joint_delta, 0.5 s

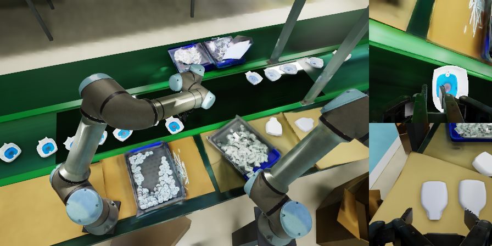R joints 40 -54 67 -78 -89 -1, 492 -765 150, -26 35 -90, 76 65 4, 87. L joints 47 -49 76 -96 -94 -76, 535 54 44, -32 21 -92, -52 78 35, 24. Camera -156 17 1065, 54 2 -84, 5 -100 1

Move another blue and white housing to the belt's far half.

R500500500500500500499 L498504533464499498497
